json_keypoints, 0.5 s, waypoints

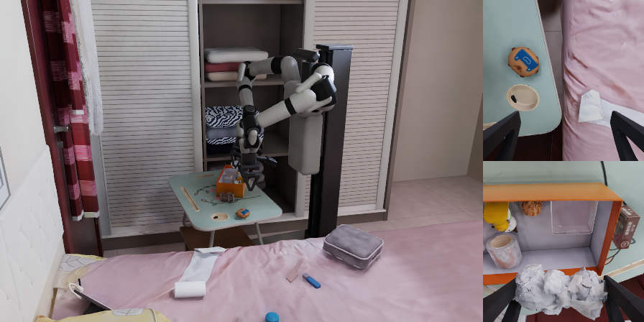R 288 -95 142, 24 0 -97, 47 88 11, 67. L 356 238 183, 1 0 -100, 14 99 0, 79. Camera 927 1695 851, -33 -88 -34, -94 35 0
{"right": {"points": [259.7, -95.0, 258.1, 267.9, -133.5, 136.7, 308.8, -57.1, 146.5]}, "left": {"points": [355.5, 237.7, 303.1, 363.5, 286.8, 183.1, 349.1, 188.6, 183.0]}}

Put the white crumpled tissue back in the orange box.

{"right": {"points": [309.0, -113.6, 172.7, 320.3, -146.8, 50.6, 358.4, -74.1, 62.5]}, "left": {"points": [355.5, 237.7, 303.3, 363.6, 287.2, 183.4, 349.3, 188.3, 183.3]}}
